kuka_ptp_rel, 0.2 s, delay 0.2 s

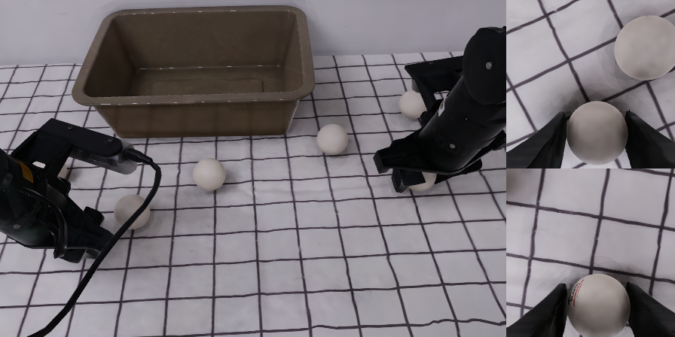R joints 11 108 -52 0 20 -1, 366 -217 19, 30 6 -95, 22 -97 1, 40. L joints -25 97 -37 -9 13 7, 280 170 21, 29 -13 -95, -39 -92 0, 41. Camera -16 -33 443, 69 2 -73, 0 -100 -3

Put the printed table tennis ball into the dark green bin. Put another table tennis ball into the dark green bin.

R: PTP_REL {A1 0.56, A2 -0.69, A3 -1.12, A4 -0.99, A5 1.53, A6 0.86}
R: GRIP(33.2)
L: PTP_REL {A1 0.16, A2 -1.43, A3 -0.71, A4 0.54, A5 2.13, A6 -0.53}
L: GRIP(33.5)
